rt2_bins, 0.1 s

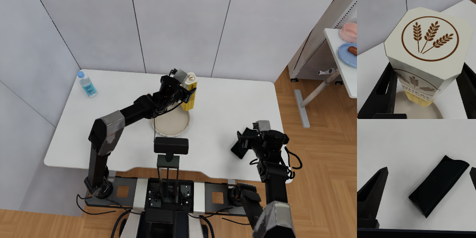R 215 -326 187, 81 6 -58, 8 -100 0, 96. L 393 -54 255, 76 -54 -36, -58 -81 0, 63. Camera -147 -25 952, 47 1 -88, 5 -100 2

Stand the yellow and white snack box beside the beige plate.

0 128 128 128 128 128 128 0 123 111 119 127 129 125 139
